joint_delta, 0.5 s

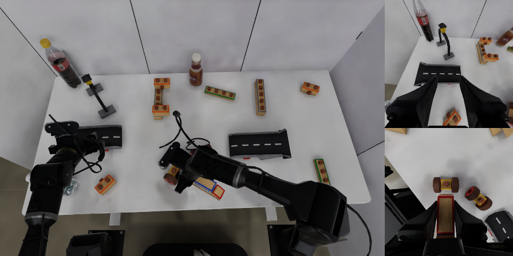R joints 60 100 -78 -3 58 3, 200 31 100, 13 22 -97, 85 -53 -1, 31. L joints 5 56 -44 2 34 -3, 299 332 184, 73 6 -68, 8 -100 0, 47. Camera 2 13 852, 43 -1 -90, -2 -100 0

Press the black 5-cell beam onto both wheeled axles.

R498538448501512498489 L500500500500500500501
